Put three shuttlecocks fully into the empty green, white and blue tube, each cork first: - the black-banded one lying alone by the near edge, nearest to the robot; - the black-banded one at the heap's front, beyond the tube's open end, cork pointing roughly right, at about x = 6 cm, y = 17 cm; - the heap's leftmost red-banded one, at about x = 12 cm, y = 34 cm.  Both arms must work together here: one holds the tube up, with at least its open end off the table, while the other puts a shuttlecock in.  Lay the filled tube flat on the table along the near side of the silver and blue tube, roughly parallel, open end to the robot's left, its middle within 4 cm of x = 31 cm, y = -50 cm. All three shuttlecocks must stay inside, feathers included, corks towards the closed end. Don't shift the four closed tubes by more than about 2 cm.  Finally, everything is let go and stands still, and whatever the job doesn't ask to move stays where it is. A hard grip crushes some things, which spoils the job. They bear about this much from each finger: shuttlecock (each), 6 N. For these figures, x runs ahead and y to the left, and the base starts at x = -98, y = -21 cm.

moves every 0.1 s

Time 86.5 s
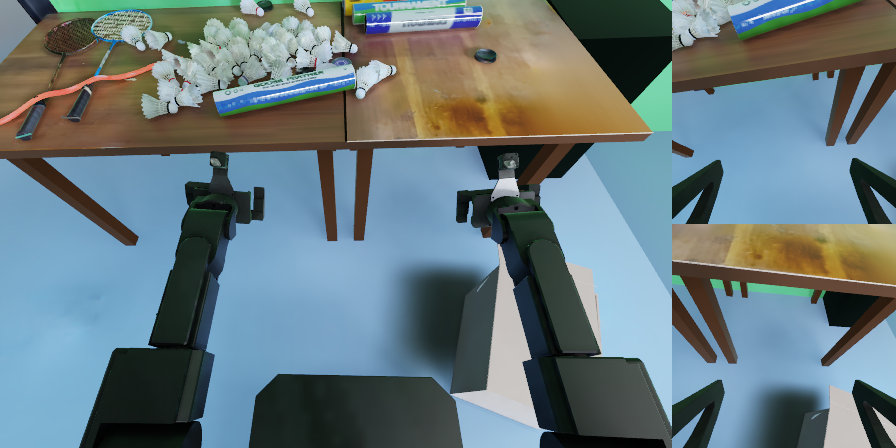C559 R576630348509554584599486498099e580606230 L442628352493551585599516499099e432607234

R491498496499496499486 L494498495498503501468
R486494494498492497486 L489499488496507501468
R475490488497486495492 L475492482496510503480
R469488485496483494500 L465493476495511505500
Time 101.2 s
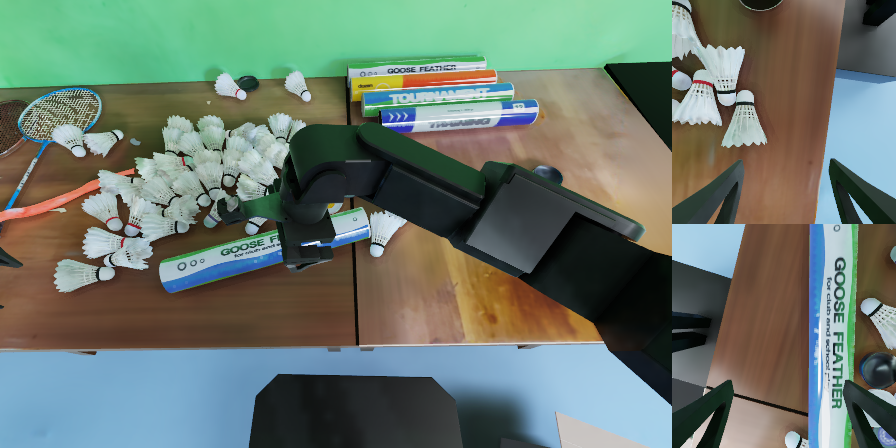C559 R479604303467594490472500596084e569574292 L370608289534594504513500401065e365523228

B520502500
B520502500
B521502500
B521502500
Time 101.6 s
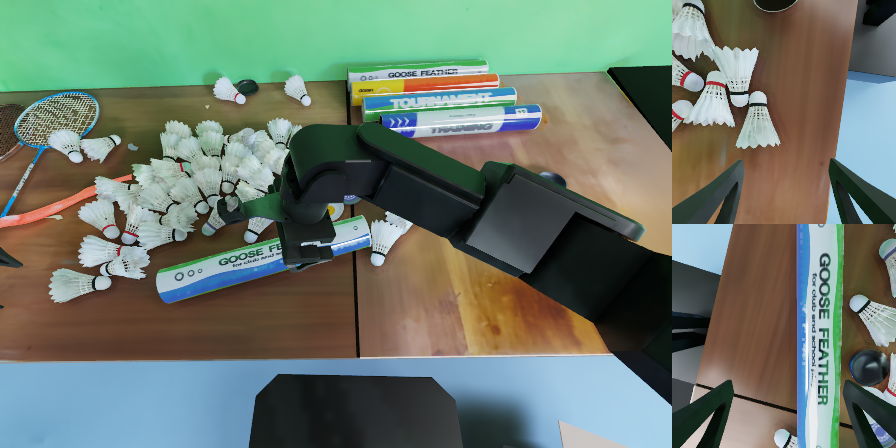C559 R483603306467594491472500596084e574573295 L374607292534594504512500401065e369522232

B521502500
B521502500
B521502500
B520502500
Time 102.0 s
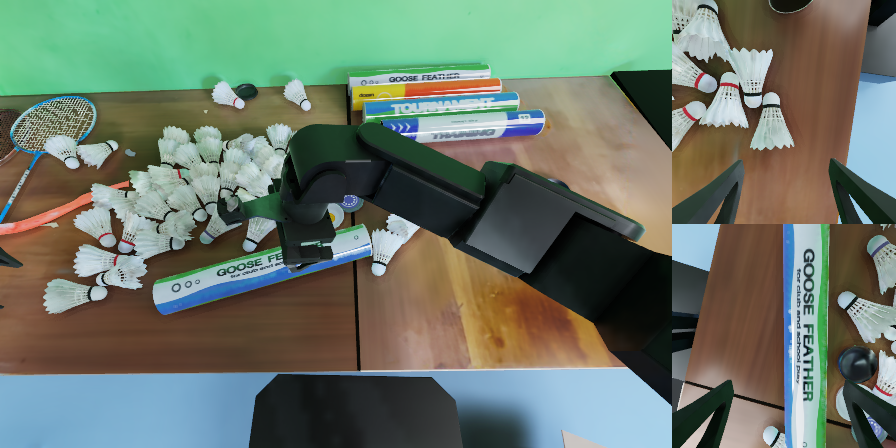C558 R476605305467594491472500596084e567574294 L368609291534594504513500401065e362524230

B520502500
B515501500
B511501500
B506501500
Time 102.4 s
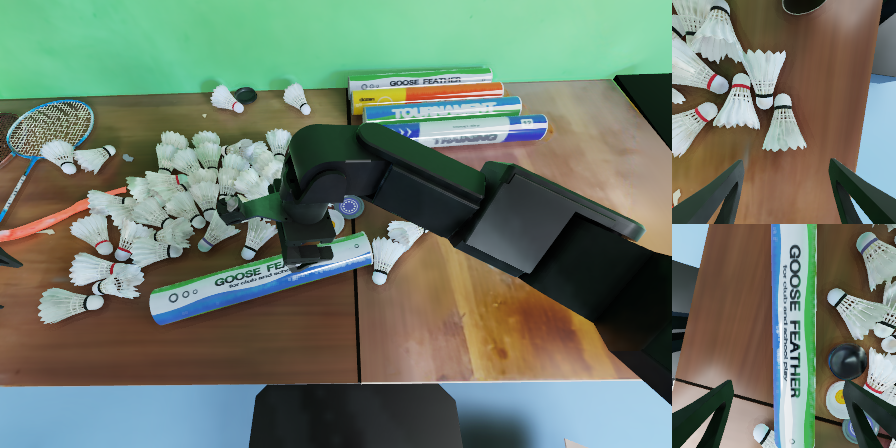C558 R478603304467594491472500596084e569572293 L370607290534594504513500401065e364522229

hold
hold
hold
R492511500 L496511500498497500500
R485521499 L493522500496494501500
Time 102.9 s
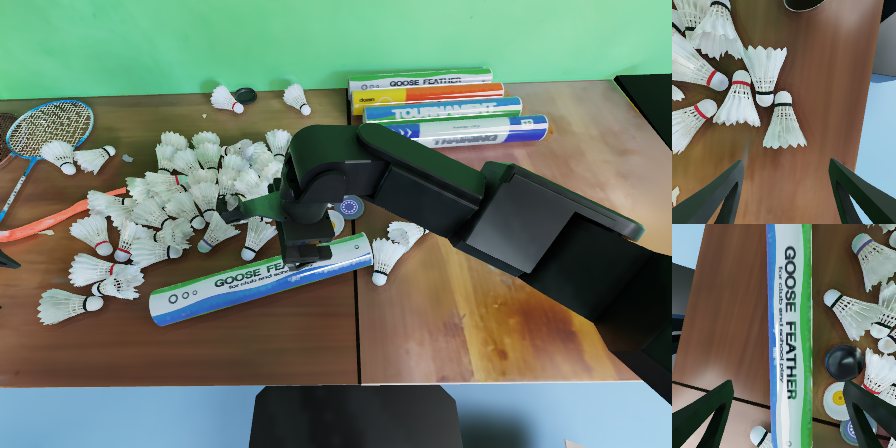C558 R478604305466594492473499596084e568572293 L368608290533595503515498401065e365524230

R479534498499500499500e482496506 L492535502495492501500
R471541491498498500500e475495506 L494543500494491500500
R479542495500498496500 L499539501496493499500
R482536500 L503533500498496499500e504517512
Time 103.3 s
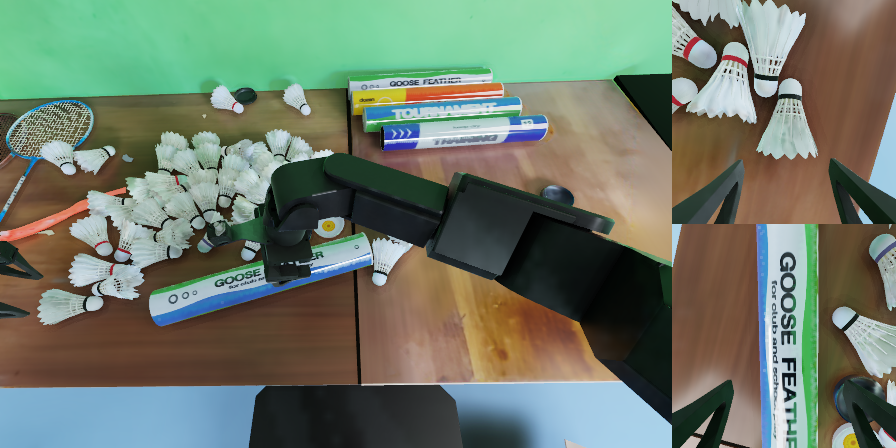C558 R468618304465593490473500596084e561573294 L366622290532595501524493403065e367536233

R486535497 L507530499e504512510
R489537493 L509529498
R492532492 L509526499
R493524494 L509521498
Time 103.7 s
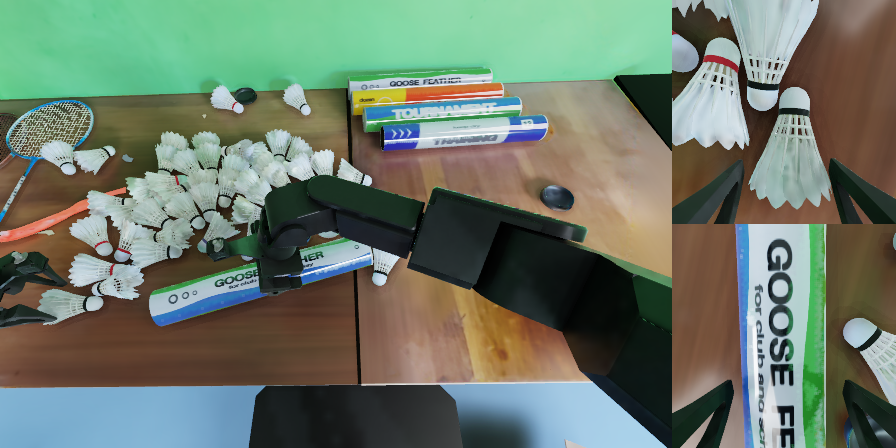C558 R464629303466593490473500596084e556575292 L369631291533594502525493403065e368540236

R494515497 L504514498
R496512496 L502511498
R497508496 L502509497
R498505495e497498502 L502506498
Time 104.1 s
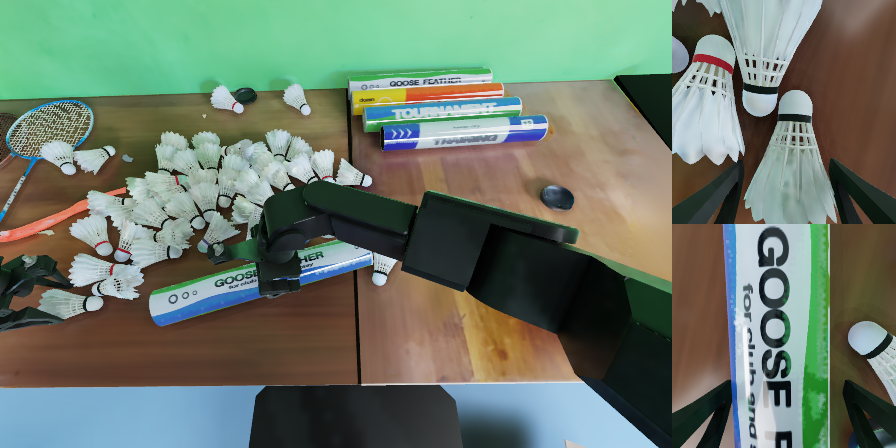C558 R463633303466594490473501596084e554575292 L370633291533595501525493403065e369542236

R498503496e497497502 L501504498
R498502497 L501504498
R498499500 L501504498
R498499500 L501504498
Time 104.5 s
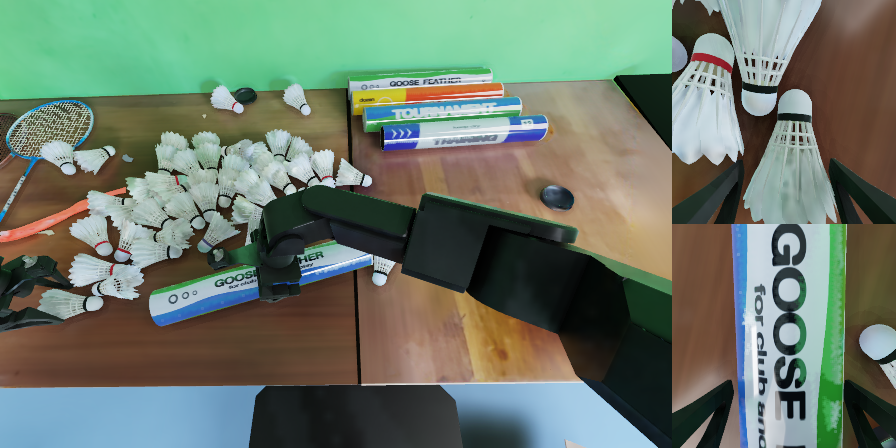C558 R463634302467594489472501596084e554575292 L370634290532595501525493403065e369542236

R498499500 L501504499
L501502500
hold
L500499502
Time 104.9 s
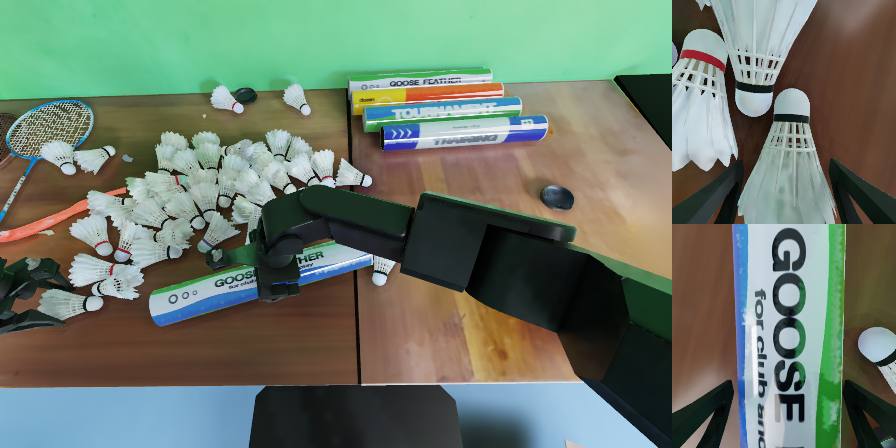C558 R463633302467594489472501596084e553575292 L370635290532595500525492403065e369543237

hold
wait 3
R500500500500500500463 L500500500500500500483
R500500500500500500463 L500500500500500500483
R500500500500500500476 L500500500500500501490
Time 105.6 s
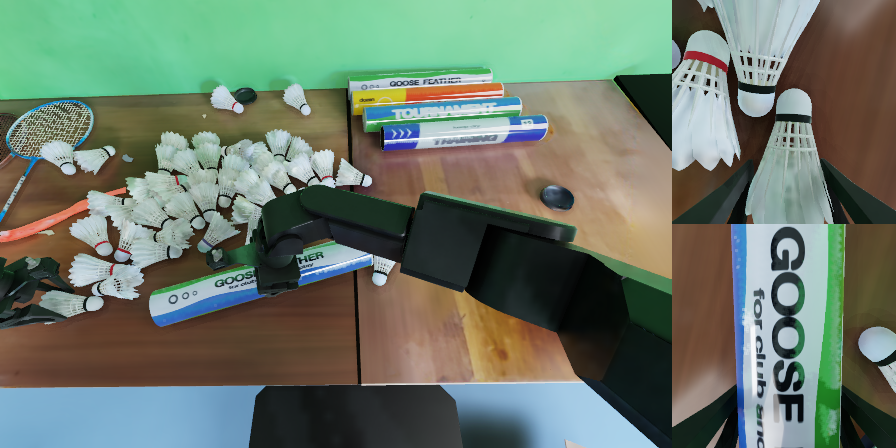C558 R463633302467594489472501596064e553575292 L370635290532595500525492403050e369543237

R500500500500500500485
R500500500500500500485
R500500500500500500485 L502499500
R501476497500501504490 L503483496
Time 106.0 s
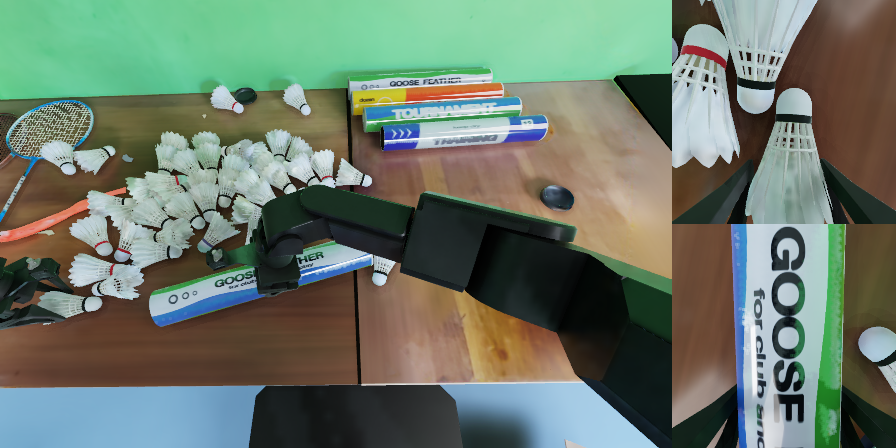C558 R463633302467594489472501596063e553575292 L369635290531595500525492403050e369543237

R502452494501501508490 L504466493501501500500
R505444488503506514490 L508452496504508504500
R515452489504513516490 L511443504508512508500
R518469483503512514490 L521449510509514506500e492454491
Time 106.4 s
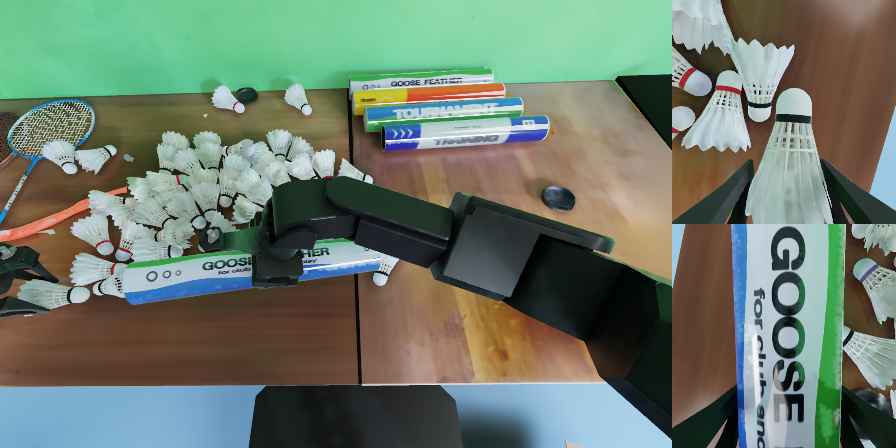C558 R466616299453588497485495599063e565578289 L375618291529596505519500402050e366531230

R514480478502510511490 L522459506506513505500e495459497
R511480485503510510490 L518465502504512505500
R507483492502506507490 L511477500502508503500
R509487492502506507490 L512477500502507504500
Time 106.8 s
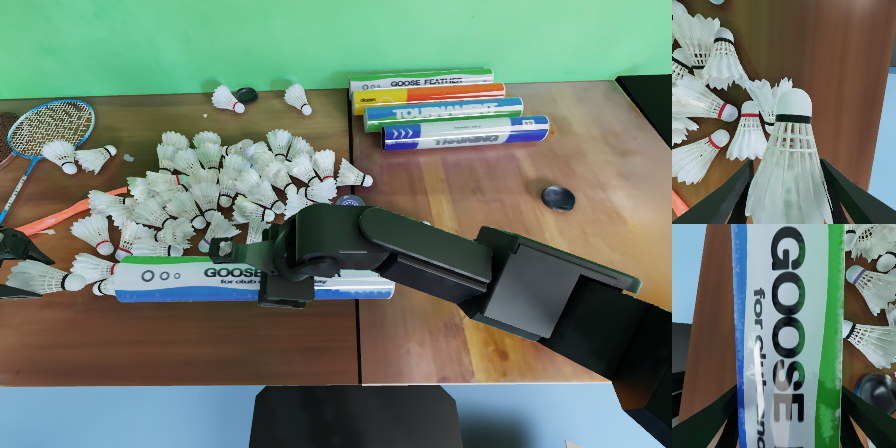C558 R469611293445583505496491600063e573585280 L382607293525596508507507400050e364520229

R511487496502509509490 L516472504504507504500
R514486490502510511490 L519463505506511505500
R511491493502506506490 L510474503504507504500
R508490493502505508490 L514477500502507504500
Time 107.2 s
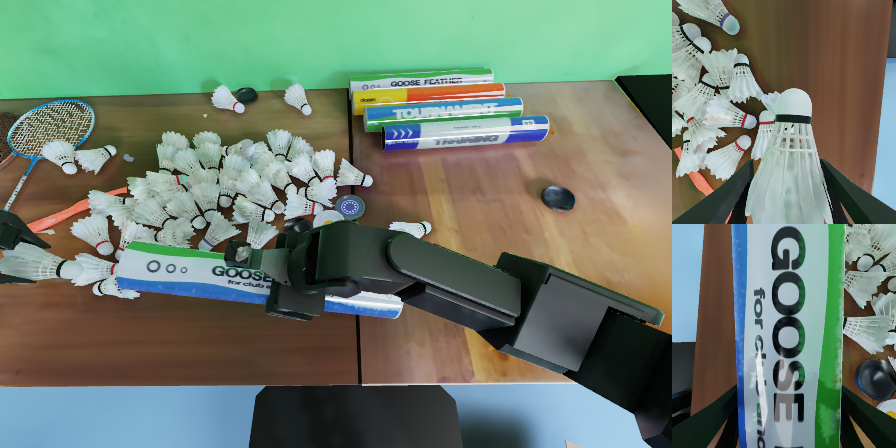C558 R472609290439578512507490599063e577589274 L387598295523597512498513401050e364512229

R508489496504507510490 L519475501503507504500
R512491493503508511490 L525466505505510504500
R509495492501505507490 L513475504504507505500
R508493497502505508490 L518476507505506502500
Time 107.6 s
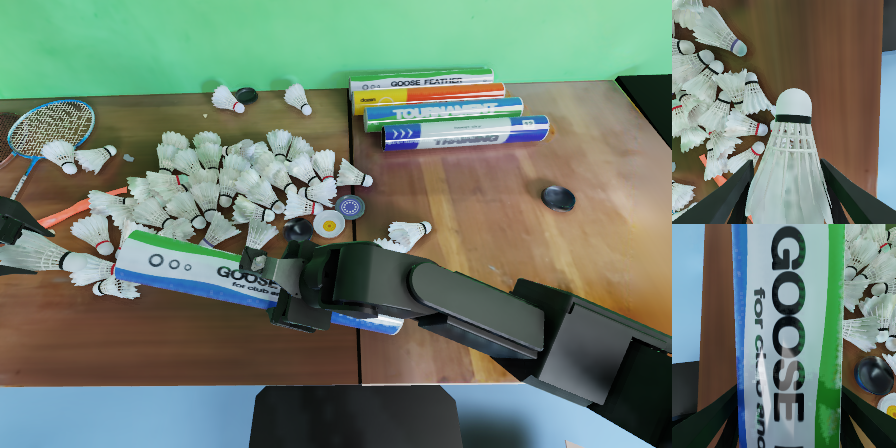C558 R473606288430569520516488598063e582592265 L395590295520597514489516402050e365509228

R508491499505506511490 L521474503504507504500
R512493497504508511490 L527466509507509503500
R510498494501505506490 L521477506505507501500
R506496498501502503490 L523481507505506500500
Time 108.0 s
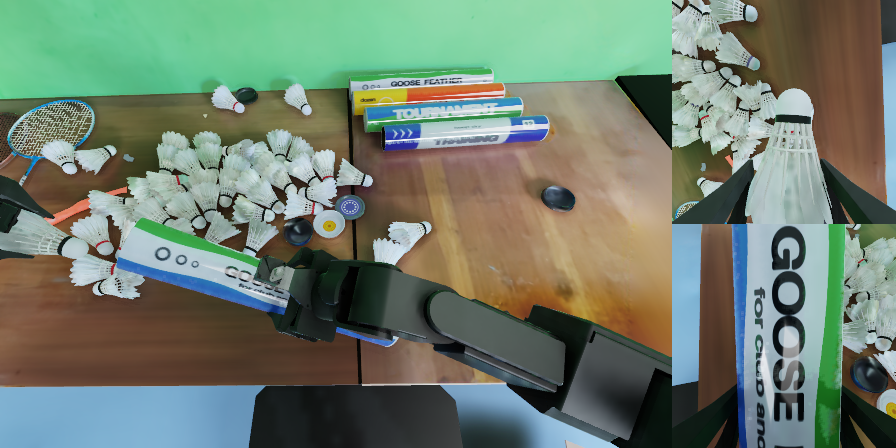C558 R475605286425560527524487596063e586595258 L402580296516597517480520404050e364512227

R504494503 L524477504504506503500
R505495504 L529474509507508502500
R505496504 L520486502503506501500
R505496504 L517490500502505501500
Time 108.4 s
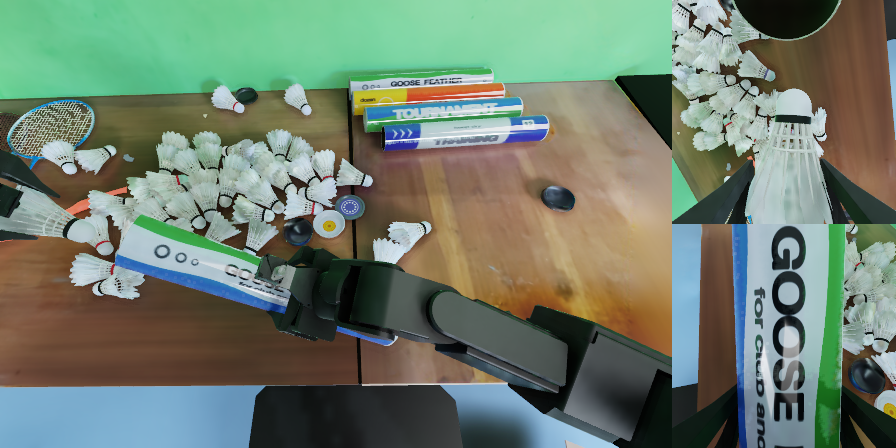C558 R475604287424559528525487596063e586595258 L409572299516596523474526407050e364517229

R503498502 L515490499502504502500
R501499501 L516488501503505501500
L513492499501504501500
L511494499500504501500
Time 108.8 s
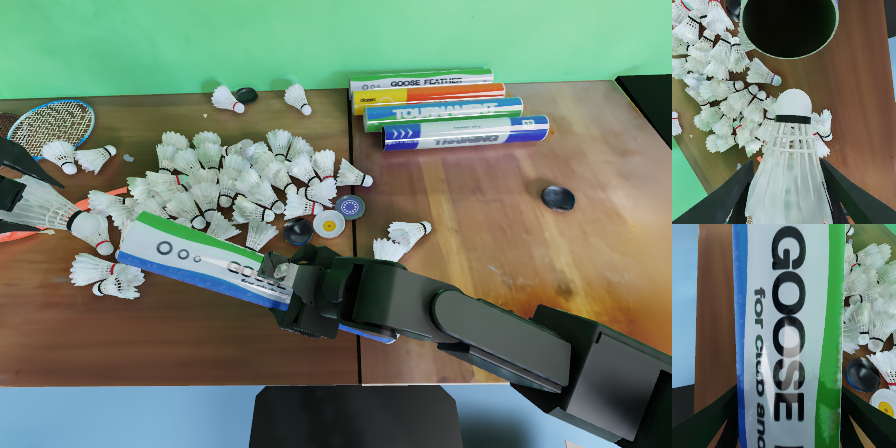C558 R476603287424559529525486596063e587594258 L414568299515596524469528409050e364518232

L509496499500503501500
L508496499501503501500e500494504
L508497498e500494503
L504495498501502503500
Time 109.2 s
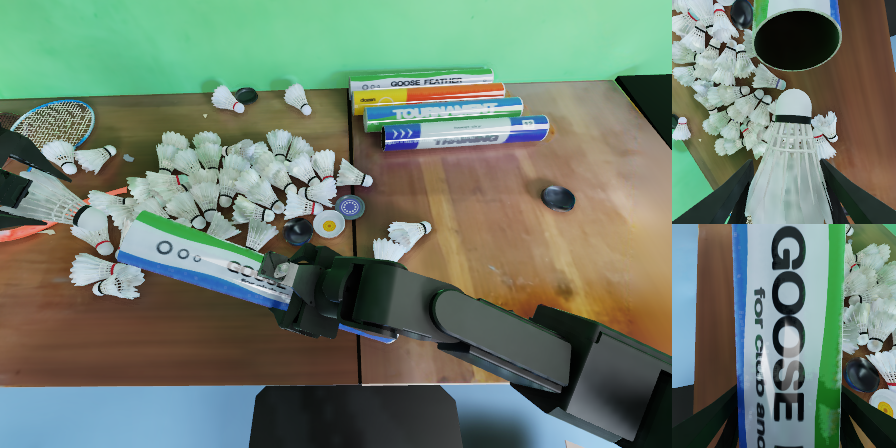C558 R476603287424559529525486596063e587594258 L418566300515596525466529410050e365518234

L505496497
L503497498
L503500498
L502502497
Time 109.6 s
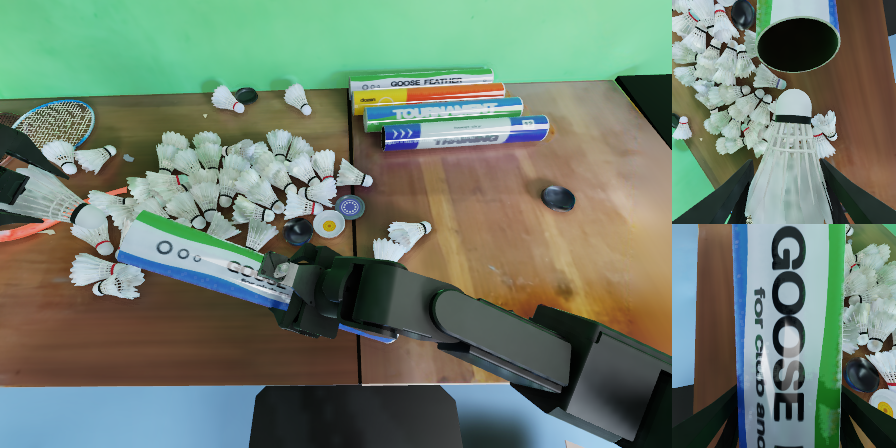C558 R476603287424559529525486596063e587594258 L418564300515596525466529411050e365517235

L502502497
L502502497
L502502497
L501502498
hold
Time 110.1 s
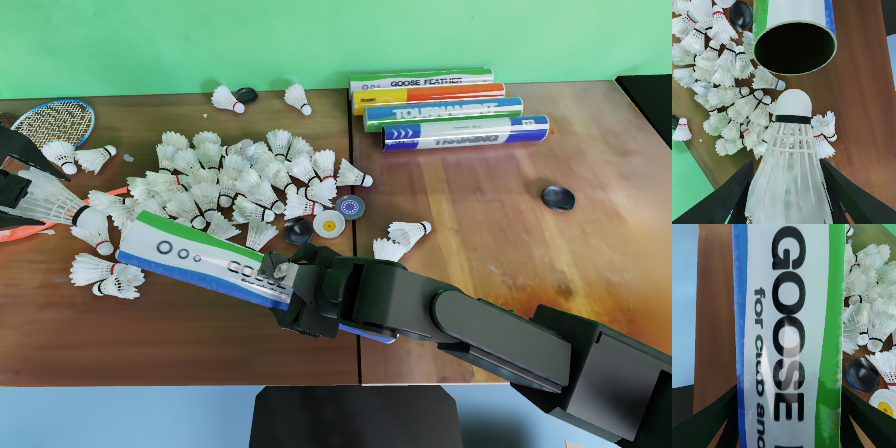C558 R476603287424559529525486596063e587594258 L418565299514596525465529411050e365518235

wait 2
L512509497
L523515495
L528518492499503500500
L520515492499503500500
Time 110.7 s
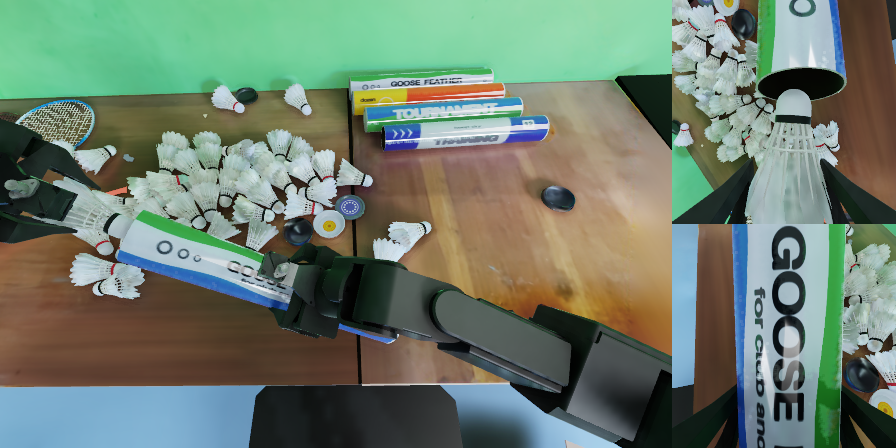C558 R476603287424559529525486596063e587594258 L426569299515595526466530411050e365521238

L515511494
L512510496
L513510497
L510509497
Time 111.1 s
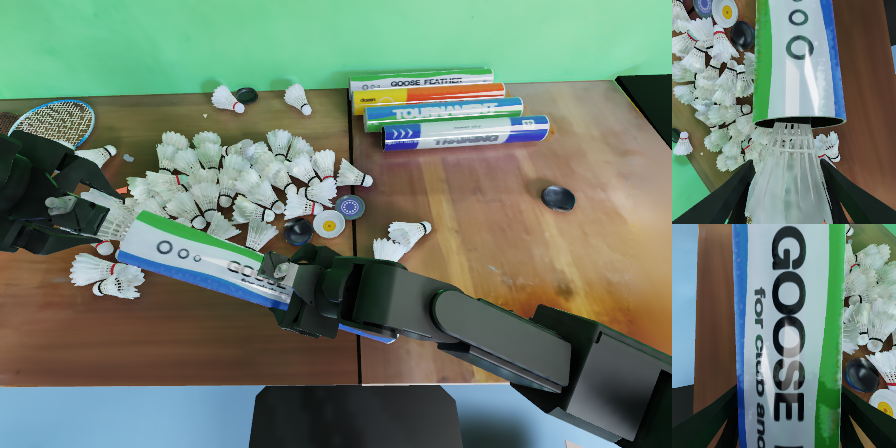C558 R476603287424559529525486596063e587594258 L431572297515595526465530411050e366523241

L507507497
L506506498
L506506498
L507507498
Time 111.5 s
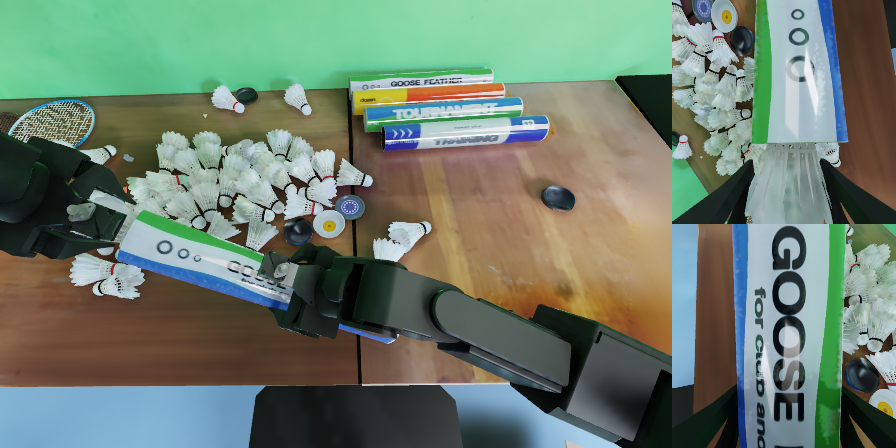C558 R476603287424559529525486596063e587594258 L433574297515595526465530411050e366525243

L506506498
L503505498499500500522
L501503499500500500522
L499502499500500500514
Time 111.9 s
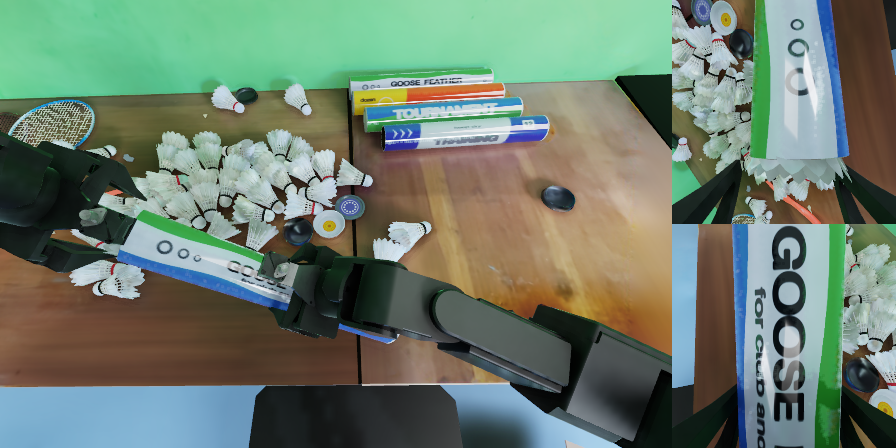C558 R476603287424559529525486596063e587594258 L435575297515595526465529411070e367526244

L499502499
hold
L498500500
hold
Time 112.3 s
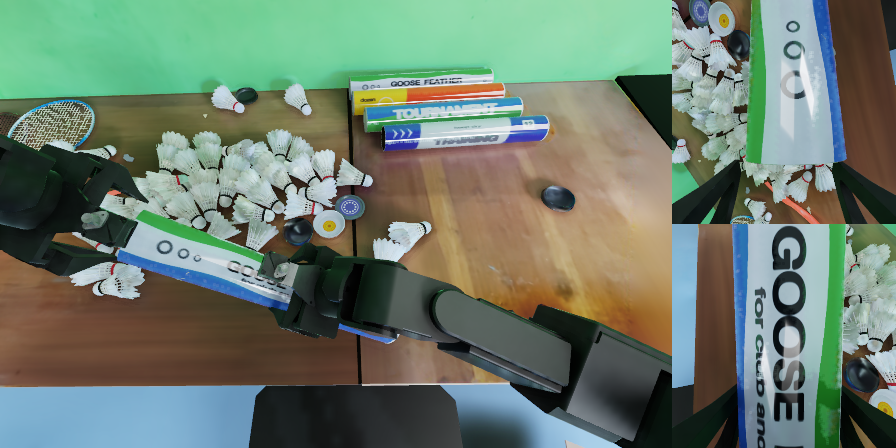C558 R476603287424559529525486596063e587594258 L435575296515596525465529411071e367526243

L498499501
L498499501
hold
hold
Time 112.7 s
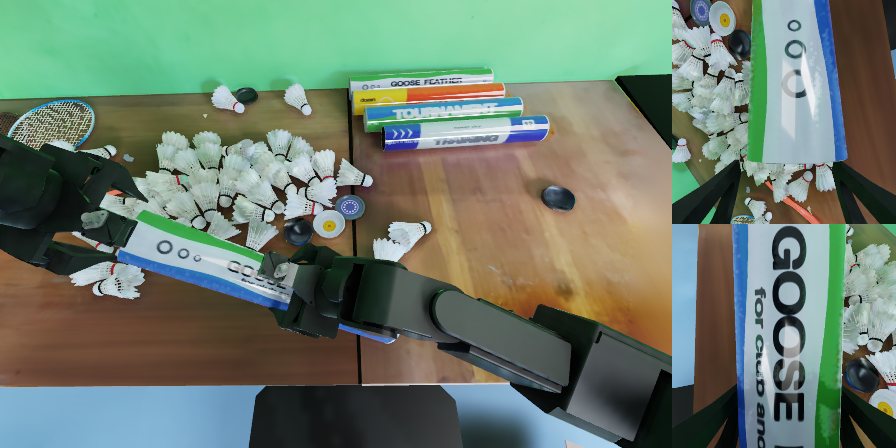C558 R476603287424559529525486596063e587594258 L435575296515595526465529411071e367526243

hold
hold
hold
hold
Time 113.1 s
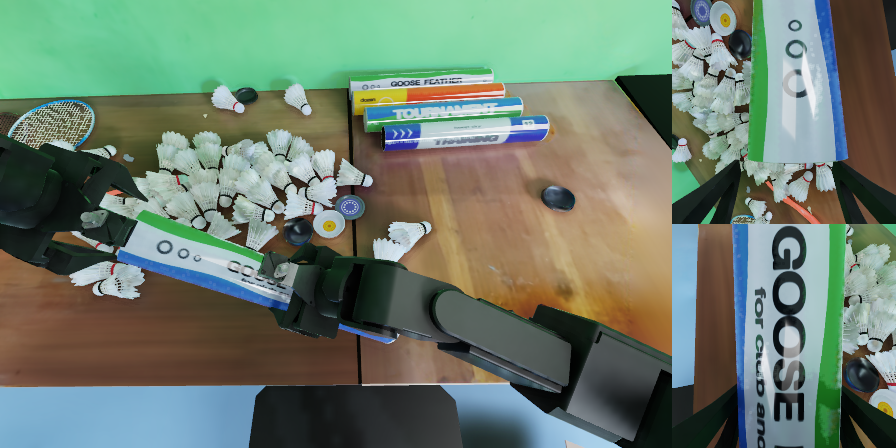C558 R476603288424559529525486596063e587594258 L435575297515595526465530411071e367526243

hold
hold
hold
hold
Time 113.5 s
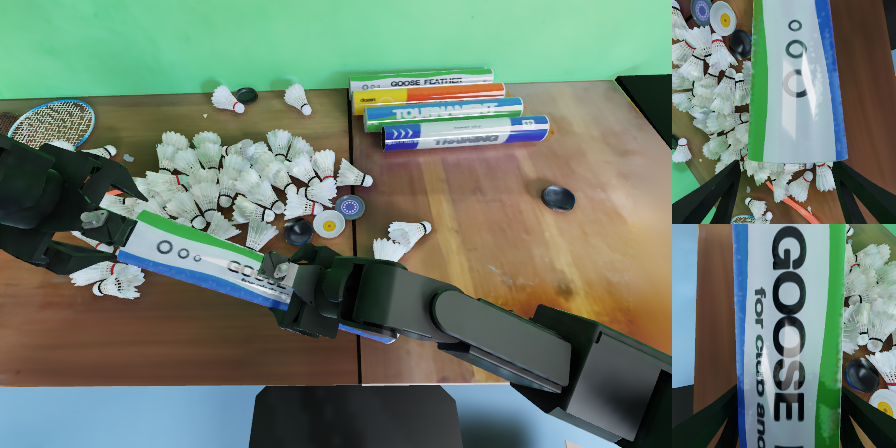C558 R476603288424559529525486596063e587594258 L435575297515595526465530411071e367526243

L488497504500499500500
L476494508500497500500
L456490514500493501500
L445489518500491501500
